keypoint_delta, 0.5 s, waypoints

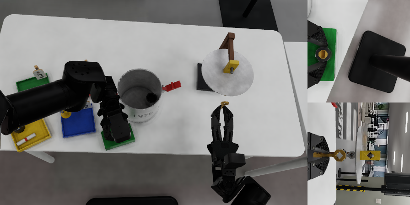R 305 809 295, 7 0 100, 100 0 -7, 7. L -51 909 218, 11 95 -30, -94 0 -33, 28. Camera 962, 8 93 36, 100 -8 0

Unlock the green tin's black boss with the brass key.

R501500501505500500492500501 L500504497526500509473500490
